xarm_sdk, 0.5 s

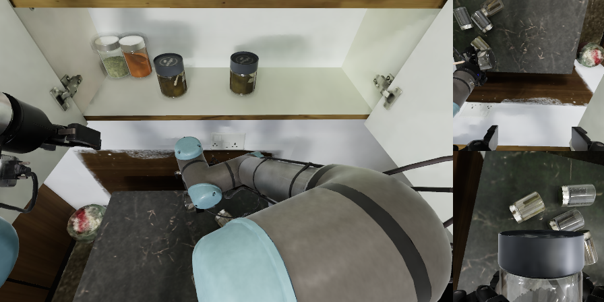R 457 91 372, 0 0 -100, -98 -21 0, 85. L 375 299 785, 50 0 -87, -1 100 -1, 87. Camera 77 -2 1115, 65 -2 -76, -2 -100 1
right.set_servo_cartesian([457.3, 91.0, 371.5, 179.8, 0.2, -77.6])
right.set_gripper_position(824)
left.set_servo_cartesian([374.9, 299.3, 784.7, -179.6, 29.8, -179.4])
left.set_gripper_position(844)

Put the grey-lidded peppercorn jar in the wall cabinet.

right.set_servo_cartesian([450.4, 77.1, 568.0, 189.6, -18.6, -39.3])
right.set_gripper_position(578)
left.set_gripper_position(850)
